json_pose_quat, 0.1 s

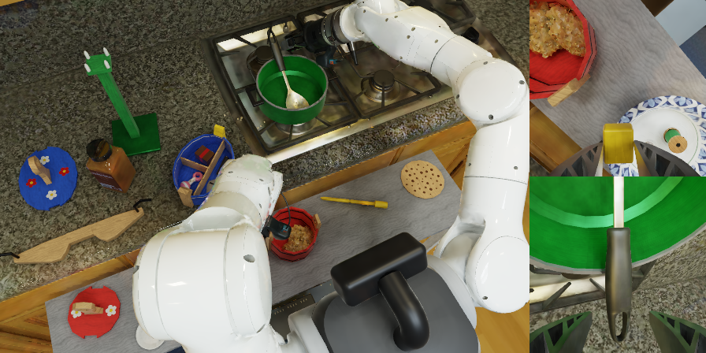R 709 -214 176, 62 37 -69, -19 92 33, 39. L 284 91 59, 0 0 -100, -72 70 -1, 22. Camera 1 194 977, 42 -20 -89, -43 -90 0
{"right": {"position": [0.709, -0.214, 0.176], "rotation": [0.343, -0.031, 0.919, 0.192], "gripper": 0.039}, "left": {"position": [0.284, 0.091, 0.059], "rotation": [0.001, -0.390, 0.921, -0.003], "gripper": 0.022}}

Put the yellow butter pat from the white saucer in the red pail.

{"right": {"gripper": 0.040}, "left": {"position": [0.295, 0.034, 0.048], "rotation": [0.001, -0.410, 0.912, -0.002], "gripper": 0.020}}
